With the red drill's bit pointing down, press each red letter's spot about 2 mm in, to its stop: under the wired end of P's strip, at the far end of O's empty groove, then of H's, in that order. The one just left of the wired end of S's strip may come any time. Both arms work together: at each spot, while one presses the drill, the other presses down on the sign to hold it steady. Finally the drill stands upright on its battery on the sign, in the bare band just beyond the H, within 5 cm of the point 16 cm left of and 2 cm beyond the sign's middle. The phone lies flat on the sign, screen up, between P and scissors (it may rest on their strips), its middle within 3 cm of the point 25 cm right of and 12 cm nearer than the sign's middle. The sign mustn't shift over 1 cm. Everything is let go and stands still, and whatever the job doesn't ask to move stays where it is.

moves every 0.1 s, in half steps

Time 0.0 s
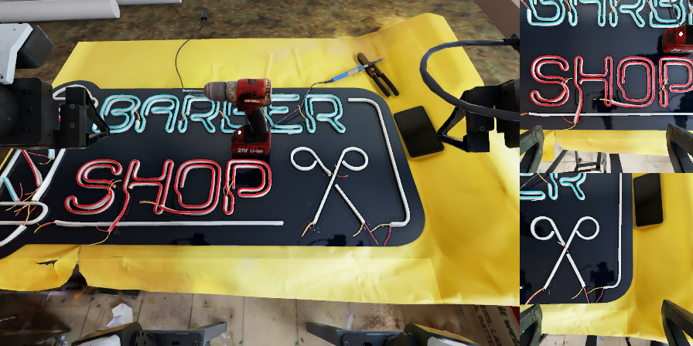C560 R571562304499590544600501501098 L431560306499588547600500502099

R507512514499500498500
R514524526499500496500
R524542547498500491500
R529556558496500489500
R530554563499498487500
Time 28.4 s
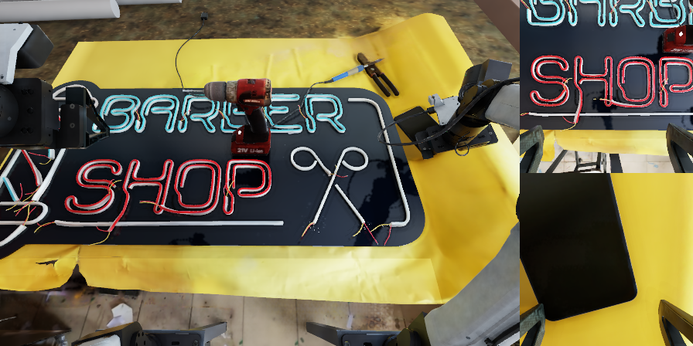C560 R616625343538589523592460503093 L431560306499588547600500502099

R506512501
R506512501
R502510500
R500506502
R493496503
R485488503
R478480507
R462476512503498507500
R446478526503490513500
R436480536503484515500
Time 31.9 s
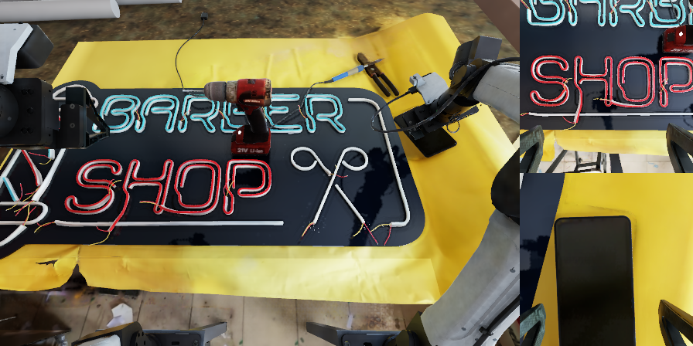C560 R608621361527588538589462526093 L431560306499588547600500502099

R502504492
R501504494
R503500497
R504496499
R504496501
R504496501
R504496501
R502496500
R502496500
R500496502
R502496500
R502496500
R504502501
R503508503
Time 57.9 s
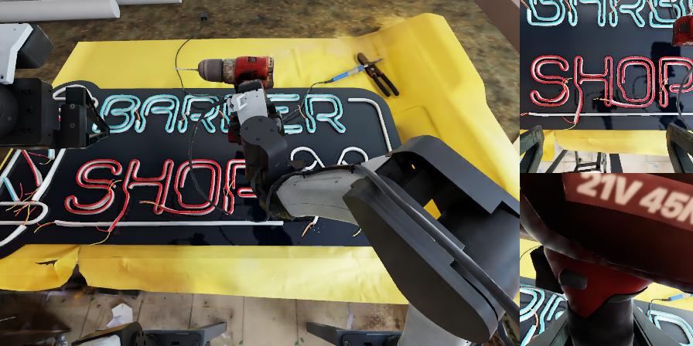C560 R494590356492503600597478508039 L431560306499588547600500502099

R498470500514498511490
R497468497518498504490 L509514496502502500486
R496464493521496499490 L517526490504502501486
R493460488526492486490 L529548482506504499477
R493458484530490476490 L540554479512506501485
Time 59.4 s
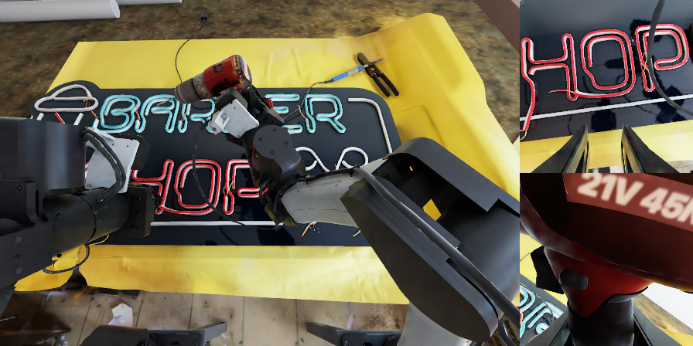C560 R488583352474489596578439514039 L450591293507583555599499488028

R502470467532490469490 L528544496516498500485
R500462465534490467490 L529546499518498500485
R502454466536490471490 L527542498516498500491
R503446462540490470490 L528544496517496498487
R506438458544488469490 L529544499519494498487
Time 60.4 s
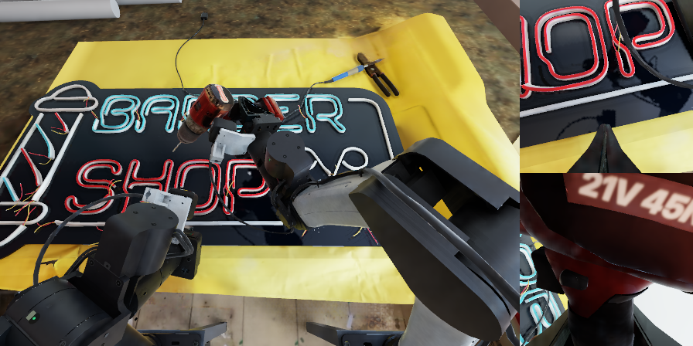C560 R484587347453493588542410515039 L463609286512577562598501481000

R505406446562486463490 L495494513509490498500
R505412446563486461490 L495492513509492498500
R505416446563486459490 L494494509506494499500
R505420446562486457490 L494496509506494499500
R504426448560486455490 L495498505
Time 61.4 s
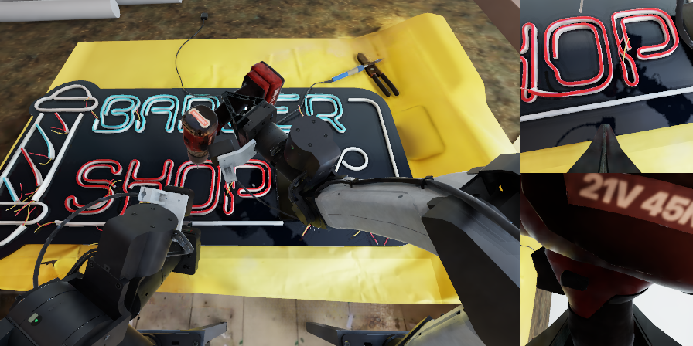C560 R480576338430489571498402483039 L462608288510574566599500485000

R506502475526498469490
R508512481518500476490
R511516486513502480490
R513514487512502482490
R513510489514502485490
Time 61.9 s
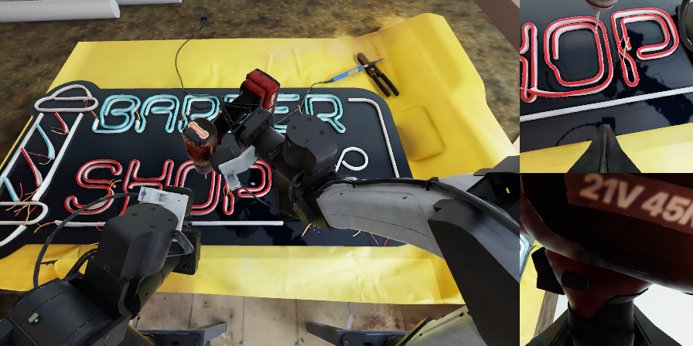C560 R479582337428499569488402486039 L462608288510574566599500485000

R513500487517502488490
R513498489519502490490
R513498489519502490490
R513500489519502490490
R513500489519502490490
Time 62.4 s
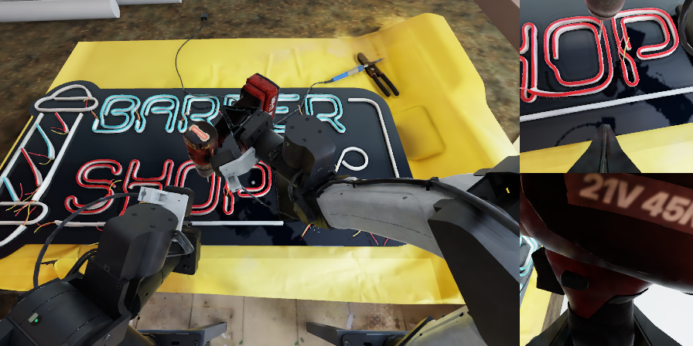C560 R479584337428502569486402488039 L462608288510574566599500485000

R513502489517502490490
R511506490517502490490
R511504490517502490490
R511500490519502490490
R512498491519502490490
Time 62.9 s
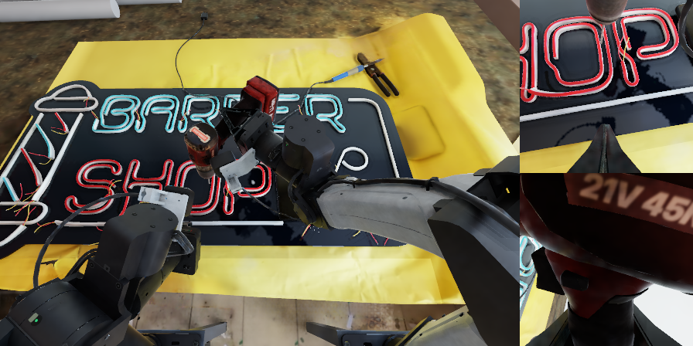C560 R479585337428504569485402490039 L462608288510574566599500485000

R512496491520502492490
R511494490520502492490
R512494491520502492490
R510490492522502495490
R507478496521500497490
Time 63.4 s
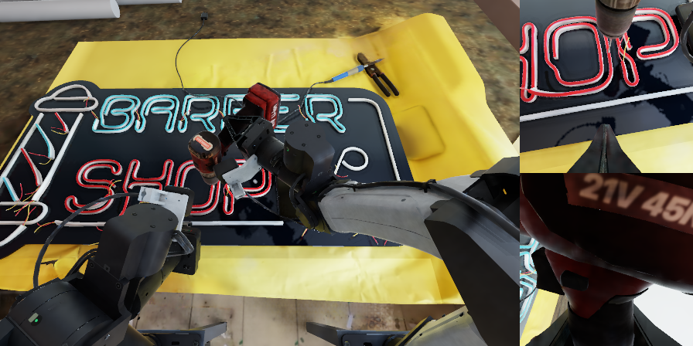C560 R480589335428508569480402491039 L462608288510574566599500485000

R504464499522500501490
R502458500521500505490
R500458500519500508490
R499458498516500510490
R499456498516500512490
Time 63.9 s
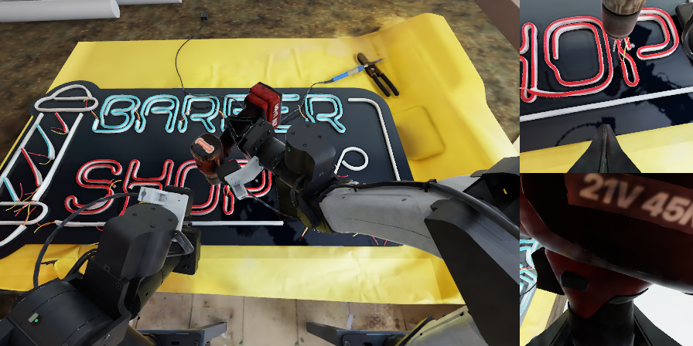C560 R480590336428509569476404488039 L462608288510574566599500485000

R499458498516500512490
R505440497520500513490 L489508502504506499500
R511422496525500516490 L479516503509510496500
R515414497526500519490 L461528507520518492500
R521404499530500519490 L458526515531528489500
R516418500527500517490 L460526521540540489500
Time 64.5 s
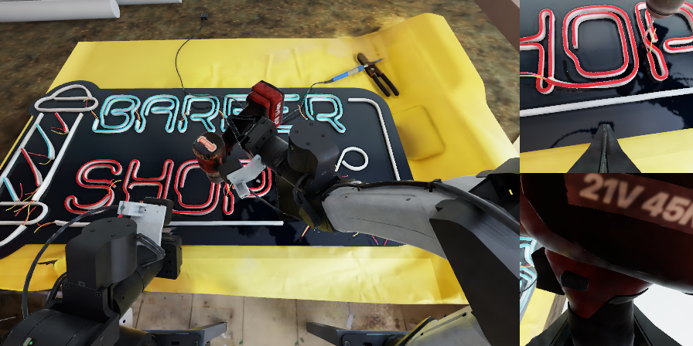C560 R482589336429508570477404487039 L451617288510570570599497489000

R511434498522498513490 L470522524544552490500
R503448497518498512490 L479516526549562491500
R499458496516496510490 L487506530558568491500
R497460495514496510490 L488500532563570494500
R499464496512498509490 L481490537572566499500
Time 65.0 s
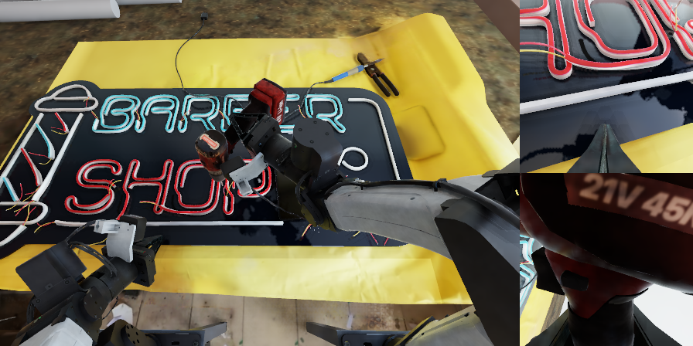C560 R483589337429508570477404487039 L440631288532560573595482473000

R499464498512498509490 L478480540574556507500
R500464498512498509490 L471476545574544517500
R500464498514500510490 L477494529552528525500
R500462498514500510490 L484506517532516522500
R500462498514500510490 L488508509518508521500
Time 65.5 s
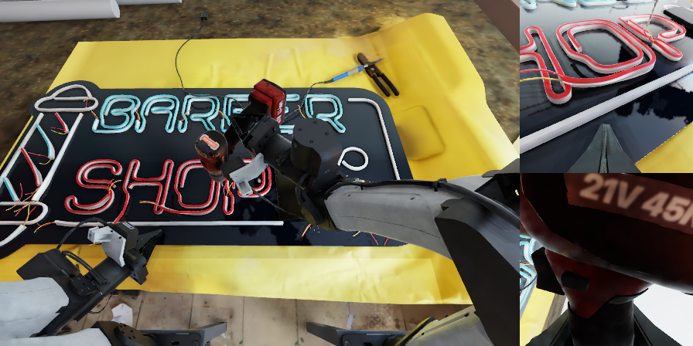C560 R483589337428508569477404487039 L438632292549538579586491451000

R500462498514500510490 L487518501502502517500
R500462498514500510490 L489524493493498513500
R500462498514500510490 L492530490488496509500
R500462498514500510490 L493534486484494507500
R500460500514500510490 L493536486482494506500
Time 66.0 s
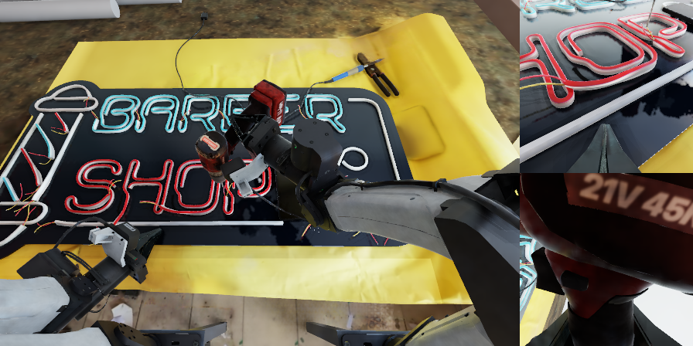C560 R483589336428508569477404488039 L438632293549536579586497449000

R500460500514500510490 L494540482478492505500
R500458500514500510490 L494546480474492506500
R500458500514500510490 L495550478470490505500
R500458500514500510490 L493548478470490505500
R500458500516500510490 L493548478470490505500
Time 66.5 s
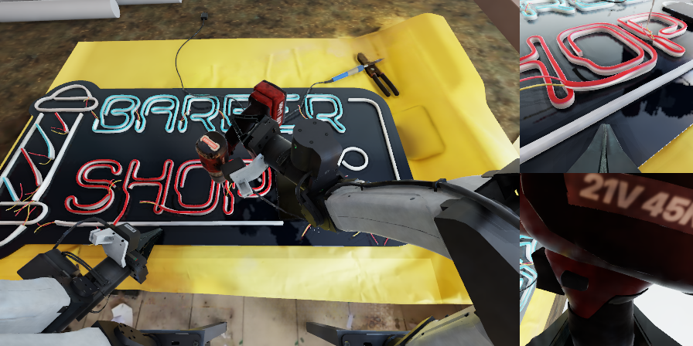C560 R483589336428509569477404488039 L438632293548536580586498449000

R500458500516500510490 L493548478470490503500
R500458500516500510490 L493548478470490503500
R500458500516500510490 L493548478470490505500
R500458500516500510490 L493548478470490503500
R500458500516500510490 L493548478470490503500
R500458500516500510490 L493548478470490505500
R500470500511500507490 L493548478470490503500
R500480502507500506490 L493548478470490503500
R500482502507500506490 L493548478470490503500
R500482502507500506490 L492548480470490503500
R500482502507500506490 L493548478470490503500
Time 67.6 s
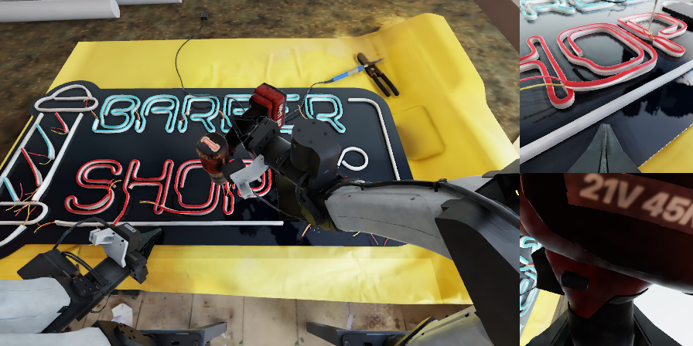C560 R483591336429511569476403491039 L438632293548536580586498449000

R500486502507500506490 L492548480470490505500
R499488504507500506490 L492548480470490505500
R497490503507500504490 L493548478470490505500
R497494505507500504490 L493548478470490505500
R497500505505500503490 L493548478470490505500
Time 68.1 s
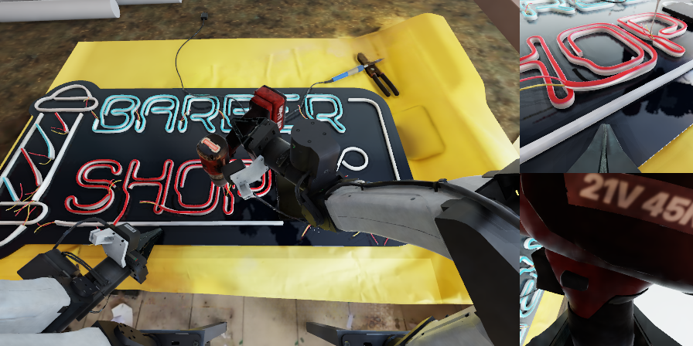C560 R483592336429513569475403493039 L438632293548536580586498449000

R496502507505500503490 L493548478470490505500
R496500507507500504490 L493548478470490505500
R496498507507500504490 L493548478470490505500
R496498507507500504490 L493548478470490505500
R496498507507500504490 L493548478470490505500
R496498507507500504490 L493548478470490505500
R496498507507500504490 L493548478470490505500
R496498507507500504490 L493548478470490505500
R497494505507500504490 L493548478470490505500
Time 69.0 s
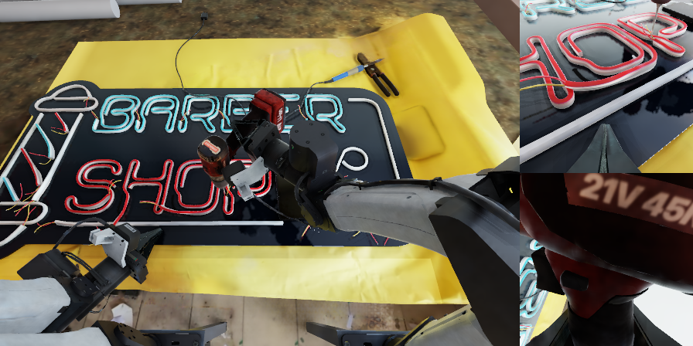C560 R483594336429514569475403494039 L438632293548536580586498449000

R497486505511500507490 L493548478470490505500
R499472504513500507490 L493548478470490505500
R497466503515500508490 L493548478470490505500
R497466503515500508490 L493548478470490505500
R500496500506500499490 L493548478470490505500
R503526495497498493490 L493548478470490505500
R504536493494498490490 L493548478470490503500
R507566487487498485490 L493548478470490505500
R511594480478498478490 L493548478470490505500
R513604478475498476490 L493548478470490503500
R514608477475498476490 L493548478470490505500
R514612475473498473490 L493548478470490505500
R514610475475498474490 L493548478470490503500
R514610475475498474490 L493548478470490505500
R514610475475498474490 L493548478470490505500
R514610475475498474490 L493548478470490503500
R514610475475498474490 L493548478470490505500
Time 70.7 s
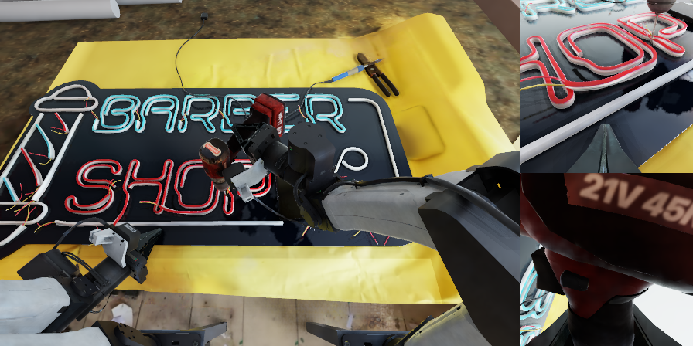C560 R483597337429517569474404497039 L438632293548536580586498449000

R515606473475498474490 L493548478470490505500
R516602475475498474490 L493548478470490503500
R516602477475498474490 L493548478470490505500
R510574486482498479490 L493548478470490505500
R502548492489498487490 L493548478470490503500
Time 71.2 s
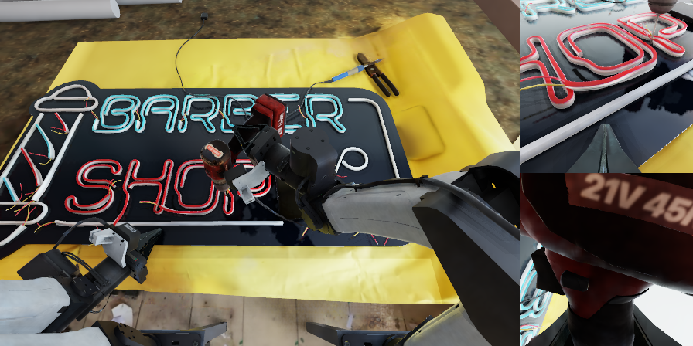C560 R484597336429514569475403495039 L438632293548536580586498449000

R498516500497498493490 L493548478470490505500
R497484505506500499490 L493548478470490505500
R496446507517500508490 L493548478470490505500
R494406509529500515490 L493548478470490505500
R497382505535500518490 L493548478470490503500
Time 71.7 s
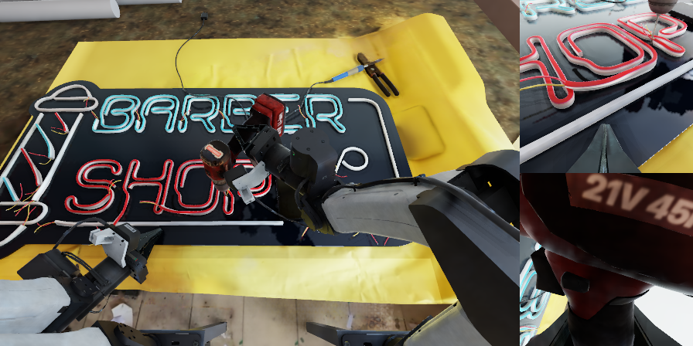C560 R483597336428513568475403493039 L438632293548536580586498449000

R500360502540500524490 L493548478470490505500
R504342499543502527490 L493548478470490505500
R504344501541502526490 L493548478470490503500
R504346501539502526490 L493548478470490503500
R504348501539502526490 L493548478470490505500
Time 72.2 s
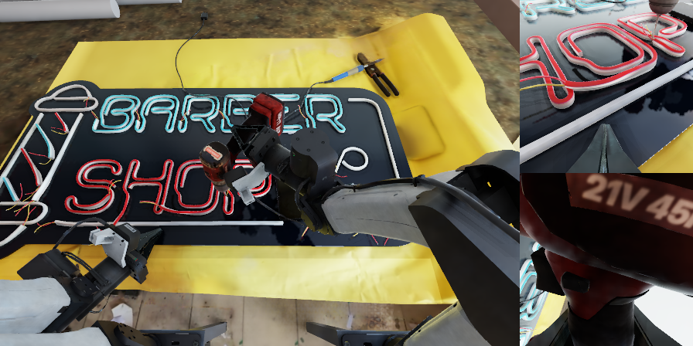C560 R483596335428512568475404491039 L438632293548536580586498449000

R504348501539502528490 L493548478470490503500
R504348501539502528490 L493548478470490503500
R504348501537502527490 L493548478470490505500
R503350503537502527490 L493548478470490503500
R503354503534502529490 L493548478470490503500
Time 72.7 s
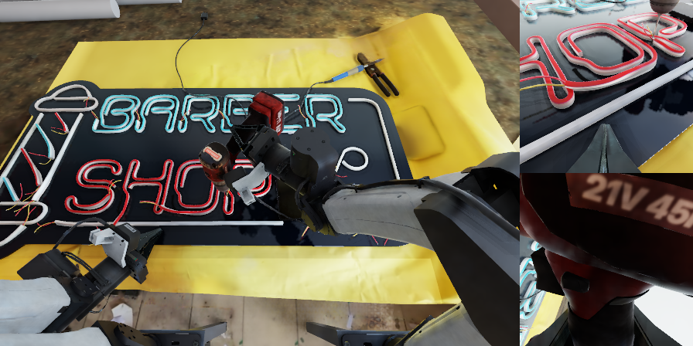C560 R483595335427513568473404489039 L438632293548536580586498449000

R506338499537502533490 L493548478470490503500
R506344499537502533490 L493548478470490503500
R481356502533502533490 L493548478470490503500
R456378502528502531490 L493548478470490503500
R429394506524504530490 L493548478470490503500
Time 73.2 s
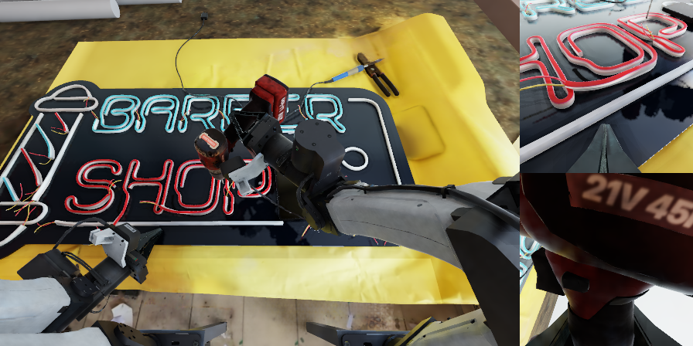C560 R482585336431504572476404483039 L438632293548536580586498449000

R407402503520504529490 L493548478470490503500
R397418500516502528490 L493548478470490503500
R400442499509506525490 L493548478470490503500
R407460501503508523490 L493548478470490503500
R415470505501512521490 L493548478470490503500
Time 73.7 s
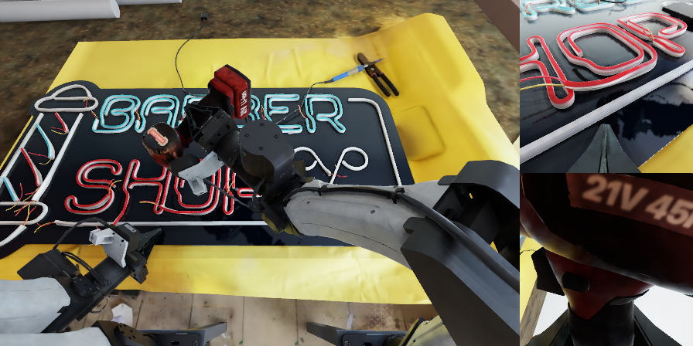C560 R463579333431498572480405478039 L438632293548536580586498449000

R444466509501510521490 L493548478470490503500
R451468509501510521490 L493548478470490503500
R455466508503508523490 L493548478470490503500
R453462509503508523490 L493548478470490503500
R464468512503506521490 L493548478470490503500
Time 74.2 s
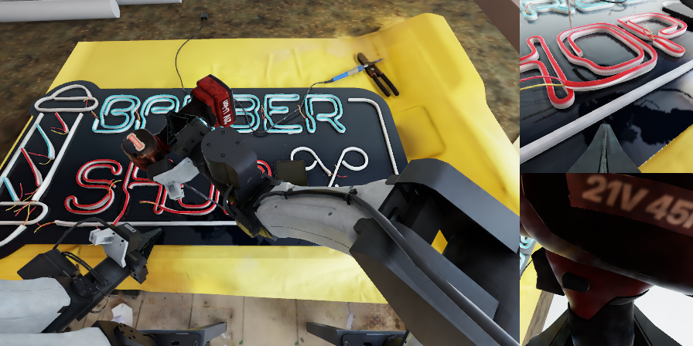C560 R454583333435503576475405483039 L438632293548536580586498449000

R470474505501502521490 L493548478470490503500
R476474505502500519490 L493548478470490503500
R480468508503500521490 L493548478470490503500
R480466508503498521490 L493548478470490503500
R478464507503498523490 L493548478470490503500
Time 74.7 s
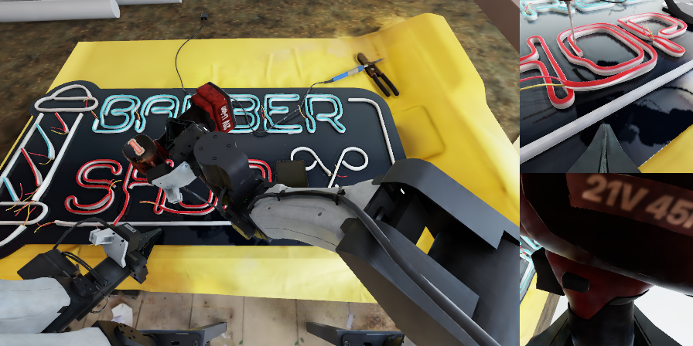C560 R453588333437508577471405486039 L438632293548536580586498449000

R478464505503498521490 L493548478470490503500
R478460505505498524490 L493548478470490503500
R478462505505498524490 L493548478470490503500
R478462505505498524490 L493548478470490503500
R478460505505498524490 L493548478470490503500
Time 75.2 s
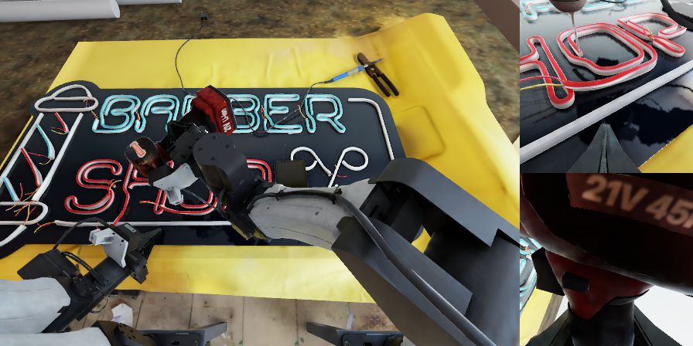C560 R453590334437510577470406488039 L438632293548536580586498449000

R478456505505498524490 L493548478470490503500
R478452505506498526490 L493548478470490503500
R478450505506498526490 L493548478470490503500
R478450505506498526490 L493548478470490503500
R478448505506498526490 L493548478470490503500
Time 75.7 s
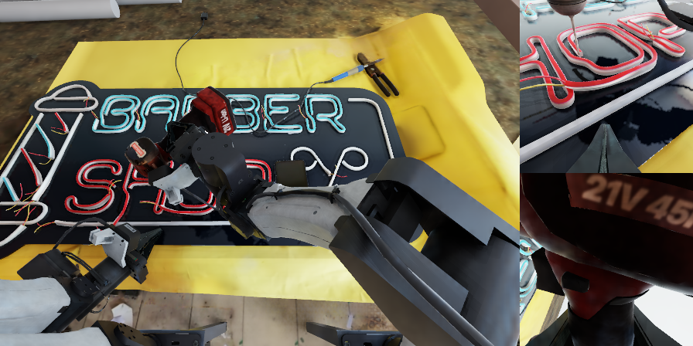C560 R452590334437511577470405489039 L438632293548536580586498449000

R481450504507498524490 L493548478470490503500
R488456499508498520490 L493548478470490503500
R494462499508498516490 L493548478470490503500
R500468500509500514490 L493548478470490503500
R501466502511500513490 L493548478470490503500
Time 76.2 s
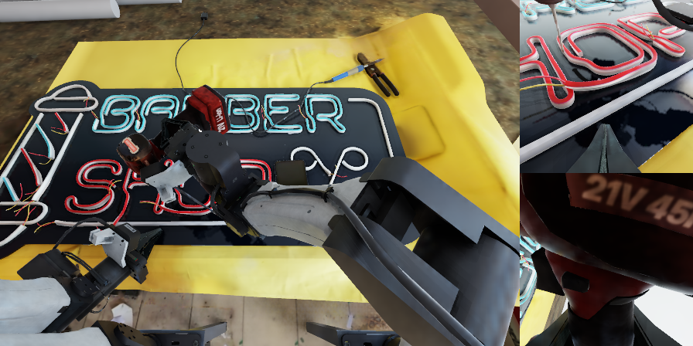C560 R450589334436509576474404490039 L438632293548536580586498449000

R501464502511500513490 L493548478470490503500
R502462500511500513490 L493548478470490503500
R502460500511500513490 L493548478470490503500
R502458500513500513490 L493548478470490503500
R502468500510500511490 L493548478470490503500
R500476500509500506490 L493548478470490503500
R498478500509500506490 L493548478470490503500
R500480500509500504490 L493548478470490503500
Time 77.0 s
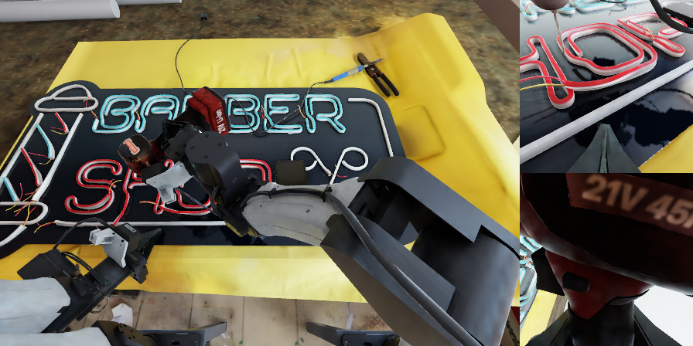C560 R450590334436510576474404491039 L438632293548536580586498449000

R500480500509500504490 L492548480470490503500
R500480500509500504490 L493548478470490503500
R498486501509500504490 L493548478470490505500
R498490501509500504490 L493548478470490505500
R498490501509500504490 L493548478470490503500
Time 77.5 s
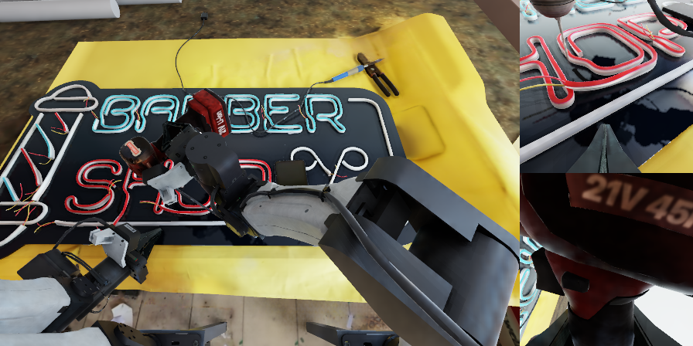C560 R450592334436512576472404492039 L438632293548536580586498449000

R498490501509500504490 L493548478470490503500
R498488501509500504490 L493548478470490505500
R498486501509500504490 L493548478470490503500
R498482501509500506490 L493548478470490503500
R498480501511500507490 L493548478470490503500
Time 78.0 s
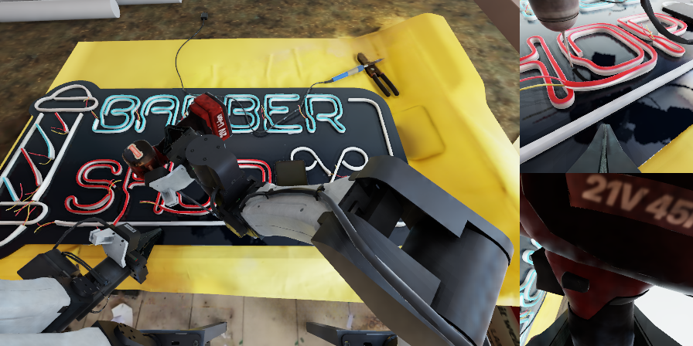C560 R450594334437514576471405493039 L438632293548536580586498449000

R498476501511500507490 L493548478470490503500
R500474502511500507490 L493548478470490503500
R500472502511500507490 L493548478470490503500
R500472502511500507490 L493548478470490503500
R498472501511500507490 L493548478470490503500
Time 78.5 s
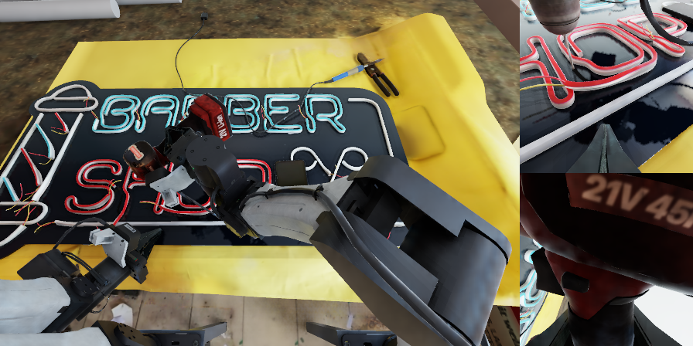C560 R450595334437514576470405493039 L438632293548536580586498449000

R500472502510500509490 L493548478470490503500
R502502499504500499490 L493548478470490505500
R505532495498500489490 L493548478470490503500
R508546494495498485490 L493548478470490503500
R513576489489498475490 L493548478470490503500
R518604486484498465490 L493548478470490503500
R519620482482498463490 L493548478470490503500
R521622480481498460490 L493548478470490503500
R523628479479498460490 L493548478470490503500
R523628479479498460490 L493548478470490503500
R523628479481498460490 L493548478470490503500
R523626479481498460490 L493548478470490503500
R523628479481498460490 L493548478470490505500
R525628479481498460490 L493548478470490503500
R523628479481498460490 L493548478470490503500
R523626481481498460490 L493548478470490503500
R523624481481498460490 L493548478470490503500
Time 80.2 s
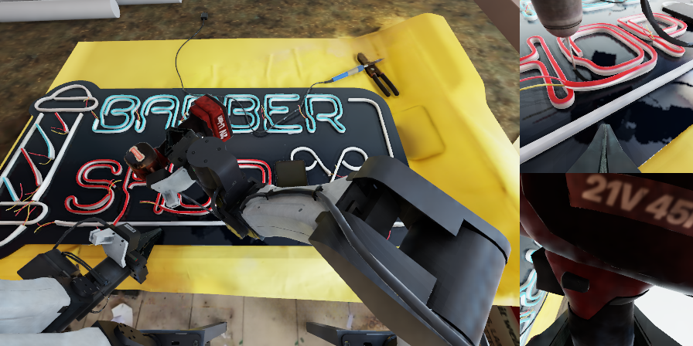C560 R450595334437514576470405492039 L438632293548536580586498449000

R515592487486498472490 L493548478470490503500
R508562494490500481490 L493548478470490503500
R500530500496500489490 L493548478470490503500
R497502503500500498490 L492548480470490503500
R495494505502500500490 L493548478470490503500
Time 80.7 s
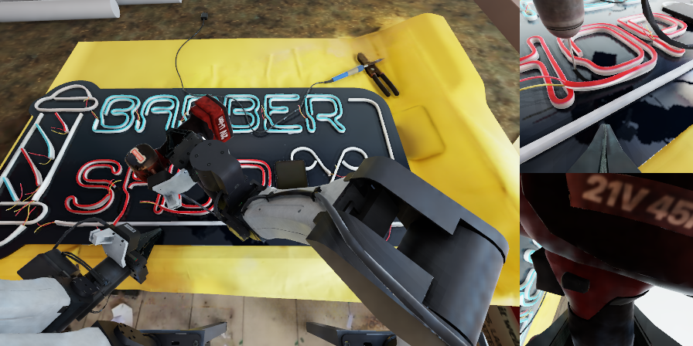C560 R451595333436512576471405491039 L438632293548536580586498449000

R496466507508500510490 L493548478470490505500
R496436507512502517490 L493548478470490505500
R494412507517502525490 L493548478470490503500
R499386504522502530490 L493530484477492503500
R503360503524502537490 L496512489483494502500
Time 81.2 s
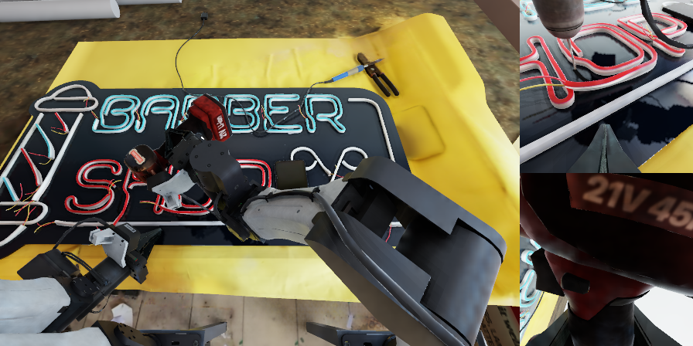C560 R450595333435511575470405489039 L438632293548536580586498449000

R508338500527502541490 L492478490491496502500
R508340500525502541490 L492480490492498500500
R508342500525502541490 L496484493495500497500
R508342500525502543490 L504496493494502492500
R508344500525502543490 L508500494496502493500
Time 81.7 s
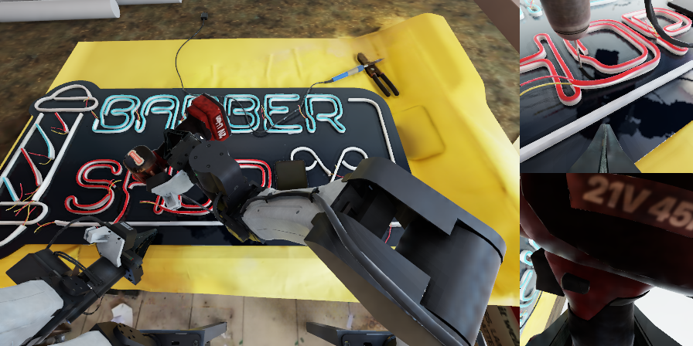C560 R450595333435511575470405487039 L436631292546541579587499450000

R508342500525502543490 L503498497497500493500
R508344500523502542490
R508346500523502542490 L500496500
R506346499523502540490 L500496502
R506350499523502540490 L502496500
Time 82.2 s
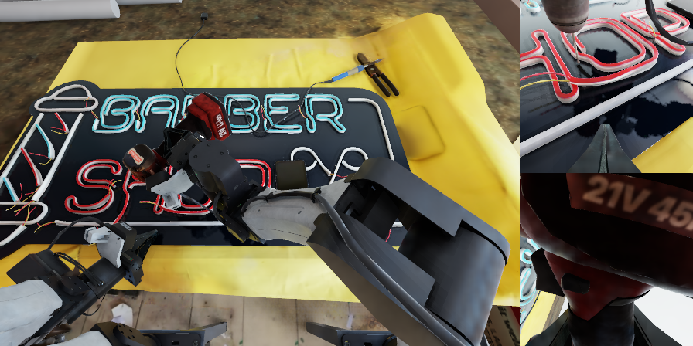C560 R450594333436510576470405487039 L437631291546541578587497451000

R507334496526500545490 L495462503511504498500
R505354495523498540490 L495460503511504498500
R484380498520500536490 L482440500510502500500
R462410503515502530490 L478432491505500497500
R460434505512502526490 L482440488
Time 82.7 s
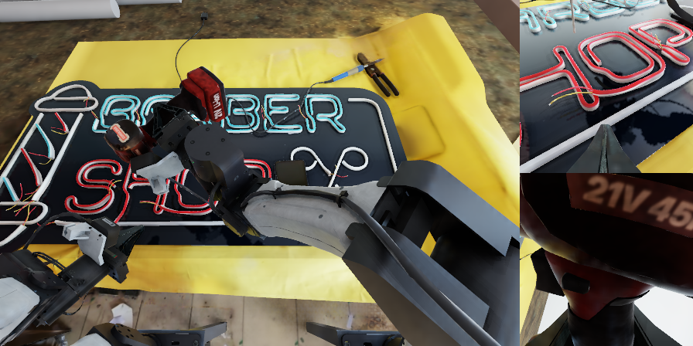C560 R451578334437498578480404481039 L431624292544540580587501452000

R436456503505502522490 L472454489497496493500
R413486502500502516490 L464472487494492492500
R400510505495504511490 L451480490491486494500
R395538500491502504490 L437488495490484498500
R398556498488504499490 L431498496486482499500
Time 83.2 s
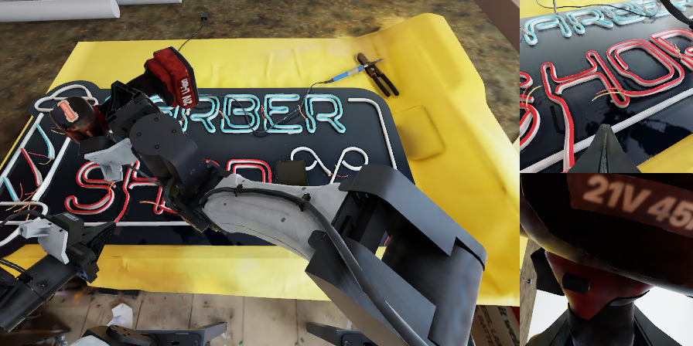C560 R436567334442489581487403478039 L418616292537541584592500460000

R402562499486506499490 L420504498484480500500
R429554504488504499490 L445508497485484501500
R443554505490504500490 L443510499485484501500
R450554505490504498490 L434514501485480501500
R449550506492504500490 L419514503485478503500
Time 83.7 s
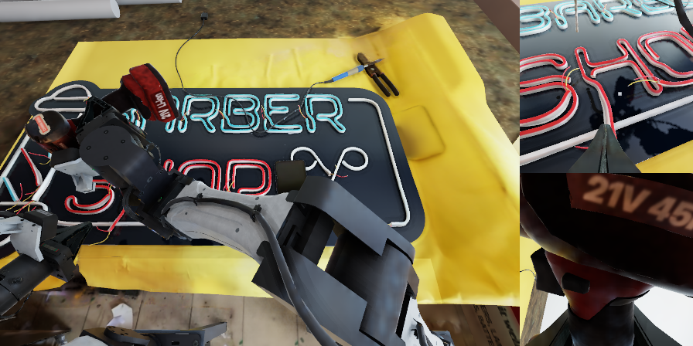C560 R425572332445496583483403484039 L407616292529546584595499468000

R457556508492502498490 L420534508487480503500
R468566505491500496490 L429554512489484504500
R471570501491496494490 L449574515491488502500
R473570500491496494490 L460576513495490505500
R475558500493496496490 L473550512498494508500
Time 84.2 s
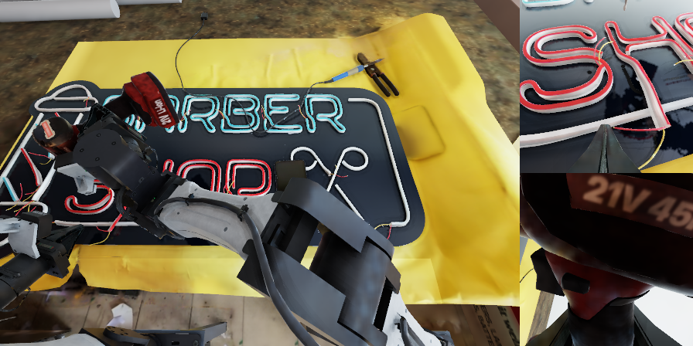C560 R423578334447501585478403488039 L396626293522551584597497477000

R475550500494496499490 L486544505495496505500
R476544498496496501490 L496544499493496504500
R476538498497496503490 L503538497492498500500
R476536498497496503490 L511540490488496497500
R476532498497496503490 L511536490486496497500
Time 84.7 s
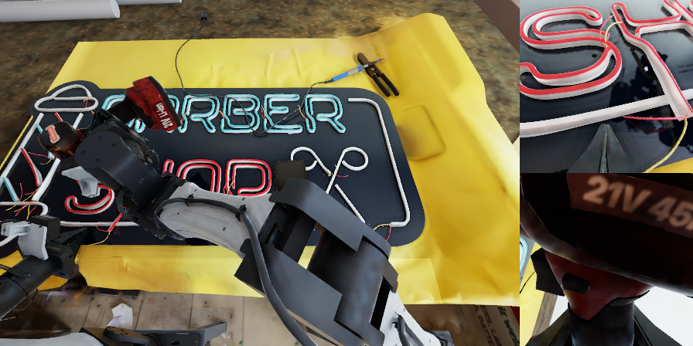C560 R423581334447505585475404489039 L394633294520552583598498478000

R478532499497496503490 L513538487484496496500
R478530499499496506490 L514544483481496495500
R478528499499496506490 L515546481479496495500
R480526497499496506490 L517550479477496493500
R484516496499496506490 L520554476473496492500
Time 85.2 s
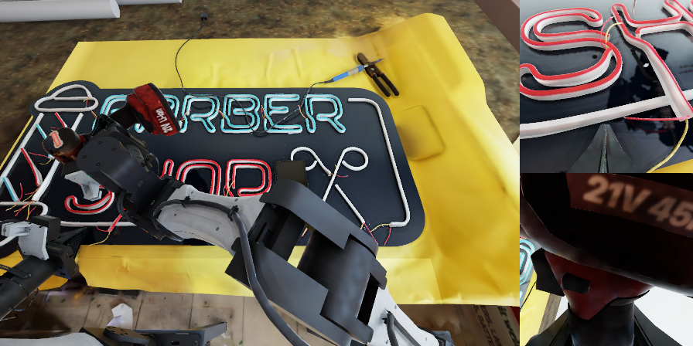C560 R421587334447507584473404491039 L394633294519552583598498478000

R491498496503496507490 L521558474471496491500
R496478499504498509490 L523562473469494493500
R501464502506500510490 L521562472469494493500
R503462505507502512490 L521562470469494493500
R505466503506502510490 L521562470469494493500
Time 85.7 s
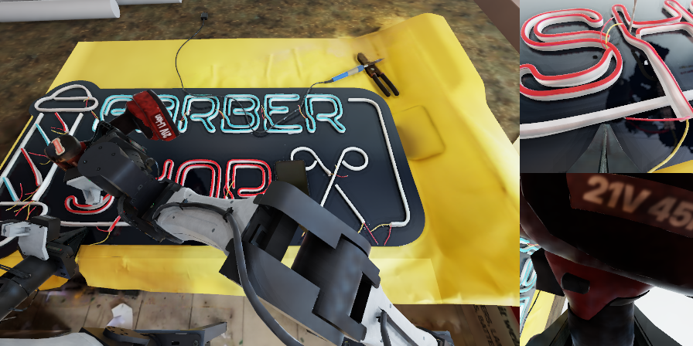C560 R420589333445509583473404492039 L394633294519551584598498478000

R505468503506502510490 L521562470469494493500
R505470503506502510490 L521562470469494493500
R505472503506502510490 L521562470469494493500
R505472503506502510490 L521562470469494493500
R504472501506500510490 L521562470469494491500
